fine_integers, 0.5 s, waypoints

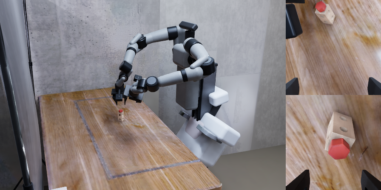R 430 -39 124, -8 -13 -99, 94 -35 -3, 46. L 426 163 224, -5 -71 -70, -89 35 -30, 61. Camera 919 1696 836, -32 -88 -34, -94 34 0
42988,-3897,12440,25193,17594,-2213,4616,42556,16269,22379,13022,-21949,8827,6109

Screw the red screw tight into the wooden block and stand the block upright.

43719,-3397,15708,25245,17559,-2132,4758,42557,16273,22371,13028,-21954,8832,6176
